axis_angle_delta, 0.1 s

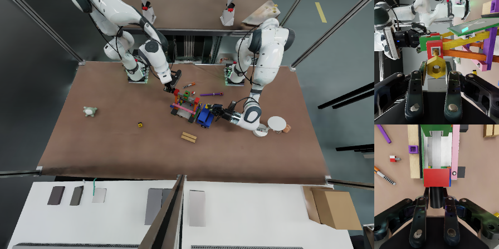R 352 -94 283, 4 18 -98, 91 -42 -4, 24. L 482 174 276, -42 -91 -1, 7 -2 -100, 30. Camera 877 25 1053, -31 0 -95, -2 100 0

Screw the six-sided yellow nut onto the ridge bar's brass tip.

right rotation: 0.49 -0.31 -0.81 0.1; gripper: 0.0
left position: -1.4 -1.1 -0.1; rotation: 0.38 0.93 0.00 3.4; gripper: 0.0
